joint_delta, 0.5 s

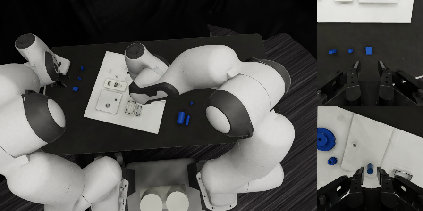R joints 0 20 34 -130 -21 144 95, 434 53 82, -1 -2 -100, -100 0 1, 28. L joints 31 11 -11 -133 4 144 80, 490 424 111, -1 0 -100, -95 31 1, 38. Camera 20 7 1091, 30 -2 -95, -9 -100 -1

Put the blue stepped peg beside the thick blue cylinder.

R514535479499474541516499 L500500500500500500500501
